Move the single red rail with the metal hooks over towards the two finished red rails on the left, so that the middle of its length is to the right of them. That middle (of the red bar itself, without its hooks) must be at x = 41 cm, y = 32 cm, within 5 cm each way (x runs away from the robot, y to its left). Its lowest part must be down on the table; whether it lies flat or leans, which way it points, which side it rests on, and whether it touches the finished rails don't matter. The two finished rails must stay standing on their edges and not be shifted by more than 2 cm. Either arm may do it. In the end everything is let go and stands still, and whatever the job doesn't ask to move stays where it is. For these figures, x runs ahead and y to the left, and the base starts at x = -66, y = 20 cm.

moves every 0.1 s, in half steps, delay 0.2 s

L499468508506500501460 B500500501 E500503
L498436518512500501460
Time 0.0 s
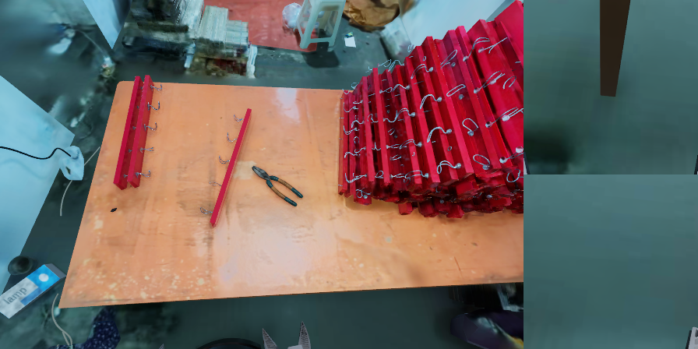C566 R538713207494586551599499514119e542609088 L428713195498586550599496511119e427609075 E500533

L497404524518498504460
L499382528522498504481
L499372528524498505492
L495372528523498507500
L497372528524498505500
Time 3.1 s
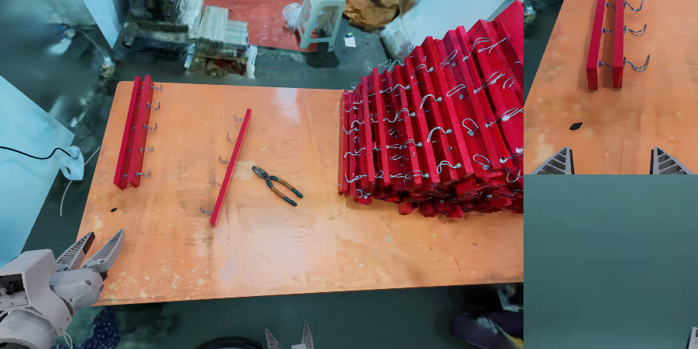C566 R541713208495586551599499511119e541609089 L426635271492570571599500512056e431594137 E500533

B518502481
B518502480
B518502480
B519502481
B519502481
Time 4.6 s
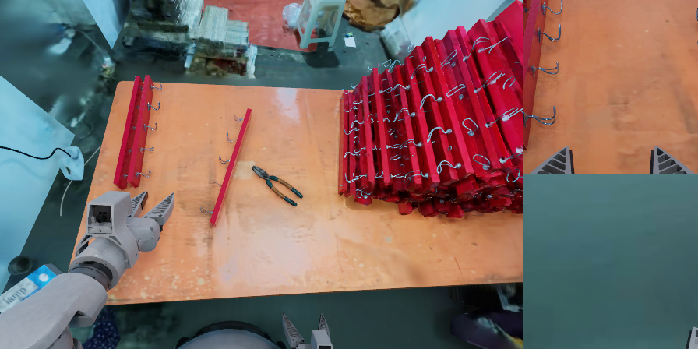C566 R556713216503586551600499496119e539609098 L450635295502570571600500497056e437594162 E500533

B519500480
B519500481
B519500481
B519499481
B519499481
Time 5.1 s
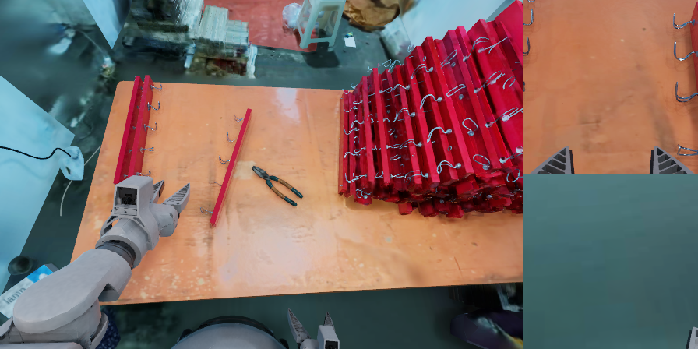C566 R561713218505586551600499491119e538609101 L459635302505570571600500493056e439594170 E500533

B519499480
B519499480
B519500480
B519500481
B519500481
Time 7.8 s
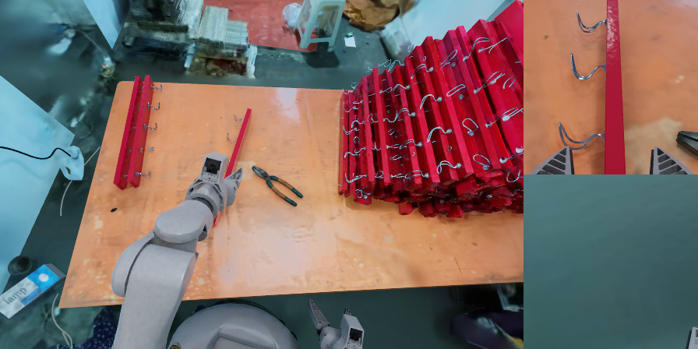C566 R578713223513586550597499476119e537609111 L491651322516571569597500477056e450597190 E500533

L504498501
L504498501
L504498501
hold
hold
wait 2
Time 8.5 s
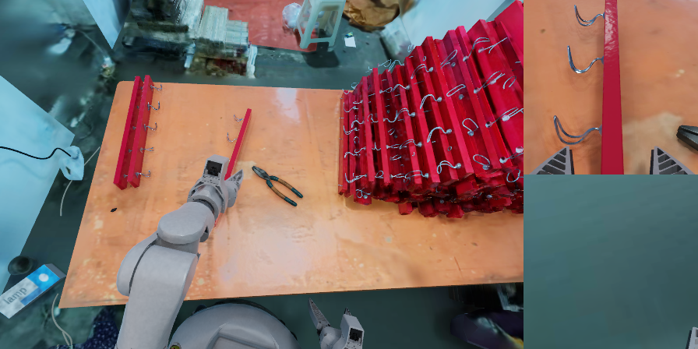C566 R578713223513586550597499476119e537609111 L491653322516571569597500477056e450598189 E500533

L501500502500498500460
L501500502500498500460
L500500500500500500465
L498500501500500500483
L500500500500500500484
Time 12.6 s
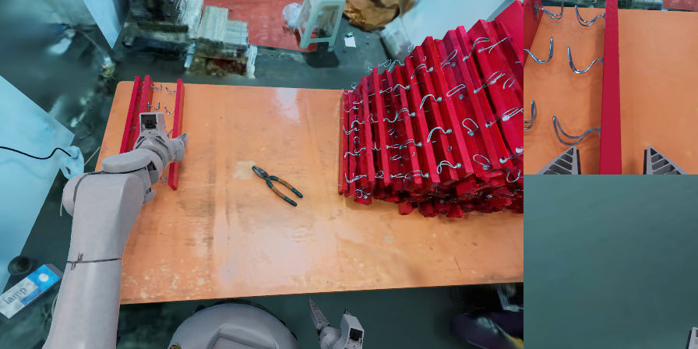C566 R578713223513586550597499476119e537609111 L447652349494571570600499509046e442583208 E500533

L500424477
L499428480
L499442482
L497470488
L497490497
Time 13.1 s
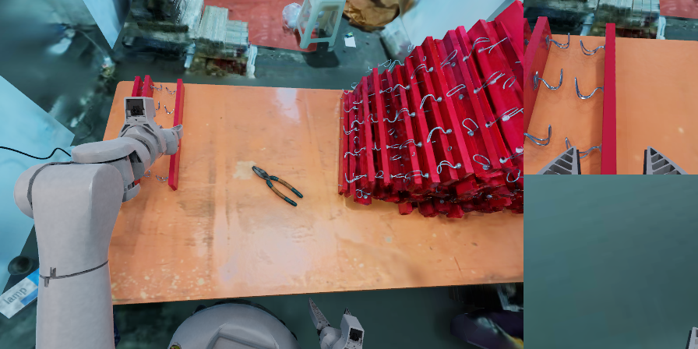C566 R578713223513586550597499476119e537609111 L448635345494571571600499509046e444583207 E500533

L498500499
L496500499
L496500499
L496500499
hold
hold
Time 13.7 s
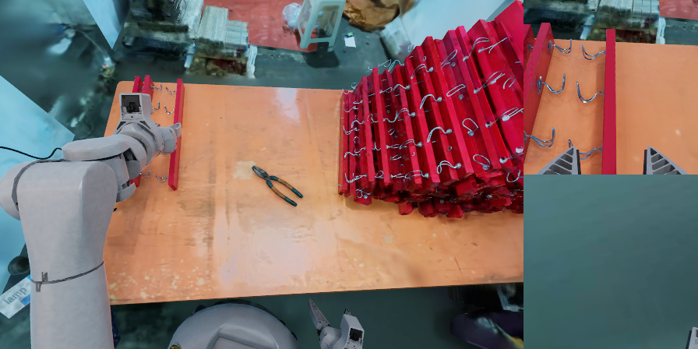C566 R578713223513586550597499476119e537609111 L448633344494571570600499509046e444583208 E500533

hold
hold
hold
hold
hold
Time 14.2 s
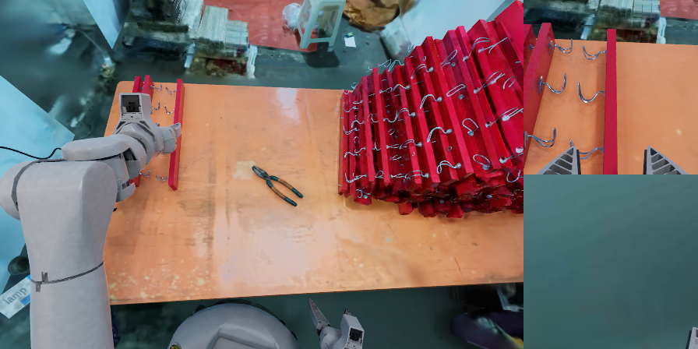C566 R578713223513586550597499476119e537609111 L448633344494571570600499509046e444583208 E500533

hold
hold
hold
hold
hold
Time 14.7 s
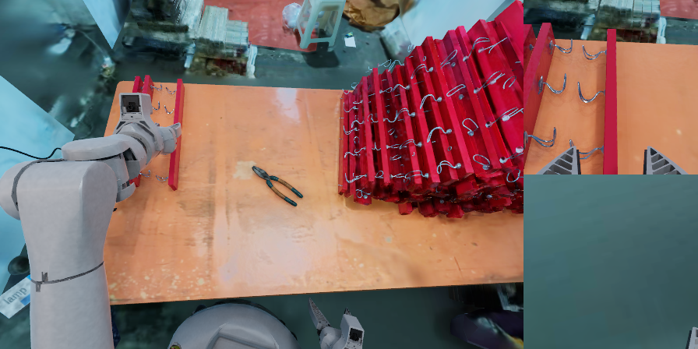C566 R578713223513586550597499476119e537609111 L448633344494571570600499509046e444583208 E500533

hold
hold
hold
hold
hold
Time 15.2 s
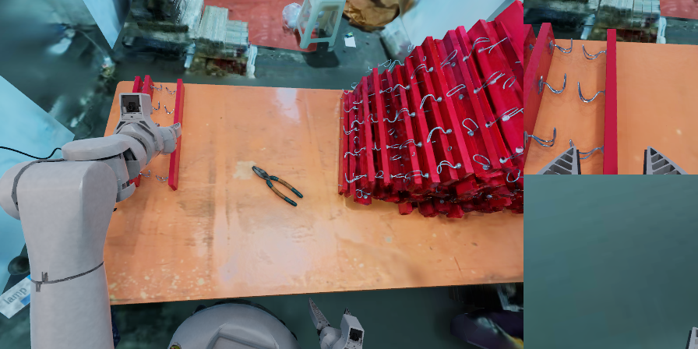C566 R578713223513586550597499476119e537609111 L448633344494571570600499509046e444583208 E500533

done
